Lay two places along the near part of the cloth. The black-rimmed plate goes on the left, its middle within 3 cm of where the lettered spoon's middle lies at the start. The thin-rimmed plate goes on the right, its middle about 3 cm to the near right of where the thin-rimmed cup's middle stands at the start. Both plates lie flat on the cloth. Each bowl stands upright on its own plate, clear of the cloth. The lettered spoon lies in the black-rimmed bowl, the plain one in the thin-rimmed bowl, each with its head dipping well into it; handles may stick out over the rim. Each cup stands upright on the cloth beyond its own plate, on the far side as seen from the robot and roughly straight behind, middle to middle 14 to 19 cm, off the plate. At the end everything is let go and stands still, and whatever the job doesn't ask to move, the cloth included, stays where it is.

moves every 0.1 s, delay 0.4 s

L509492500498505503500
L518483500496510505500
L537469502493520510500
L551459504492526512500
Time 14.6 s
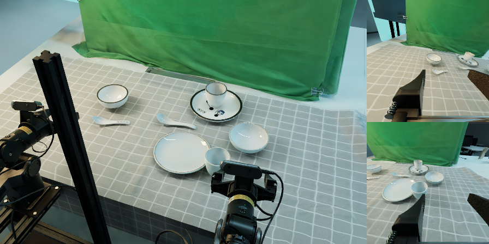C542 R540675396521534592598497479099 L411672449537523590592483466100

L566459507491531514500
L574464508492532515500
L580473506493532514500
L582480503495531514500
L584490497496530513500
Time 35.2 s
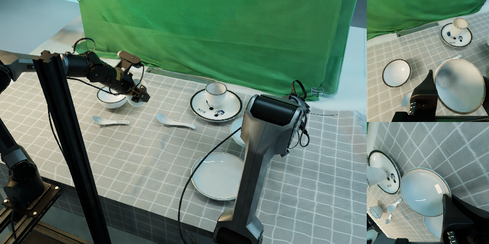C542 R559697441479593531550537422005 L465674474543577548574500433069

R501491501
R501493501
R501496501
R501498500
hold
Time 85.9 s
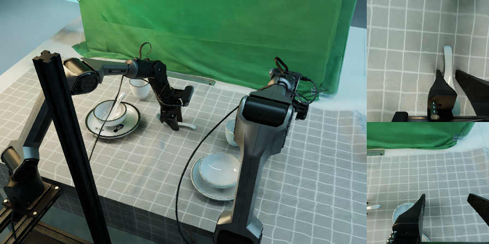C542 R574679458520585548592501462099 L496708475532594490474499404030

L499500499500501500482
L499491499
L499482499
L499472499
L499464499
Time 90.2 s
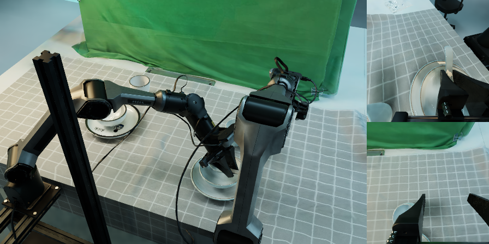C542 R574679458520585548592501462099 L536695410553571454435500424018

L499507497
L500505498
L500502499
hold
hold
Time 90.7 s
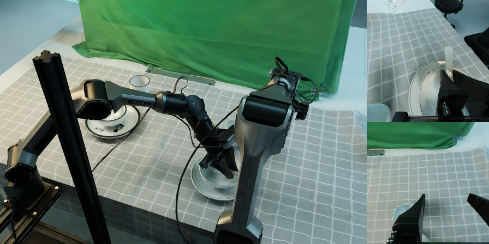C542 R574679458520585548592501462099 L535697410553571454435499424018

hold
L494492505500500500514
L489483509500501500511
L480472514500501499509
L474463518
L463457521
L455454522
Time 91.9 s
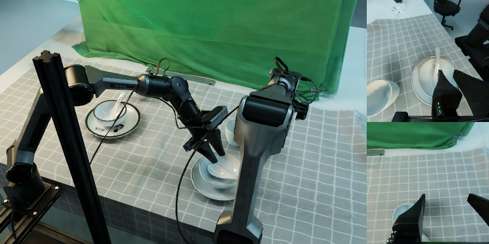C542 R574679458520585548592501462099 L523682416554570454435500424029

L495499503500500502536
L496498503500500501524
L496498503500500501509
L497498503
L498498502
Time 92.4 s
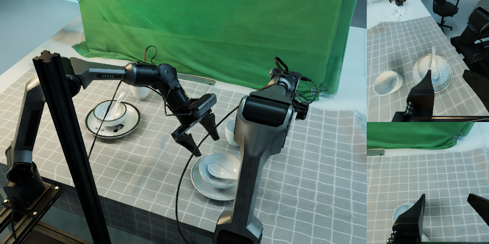C542 R574679458520585548592501462099 L517677418554571454435500424083

hold
hold
hold
hold
hold
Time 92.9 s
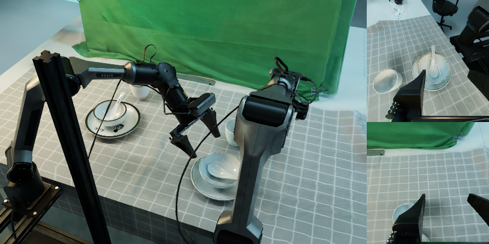C542 R574679458520585548592501462099 L516677419553571454435499424099

hold
hold
hold
hold
hold
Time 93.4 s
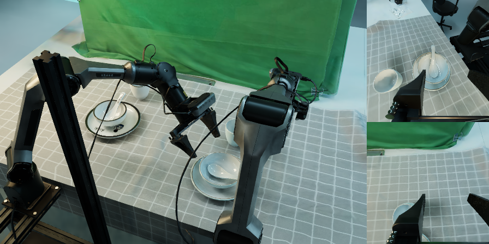C542 R574679458520585548592501462099 L516676419553571454435499424099

hold
hold
hold
hold
hold
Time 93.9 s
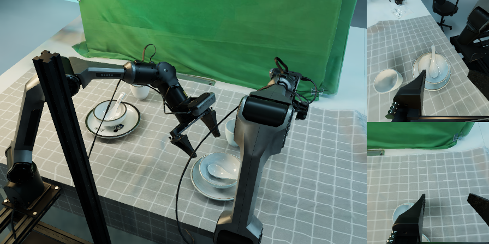C542 R574679458520585548592501462099 L516676419553571454435499424099

done
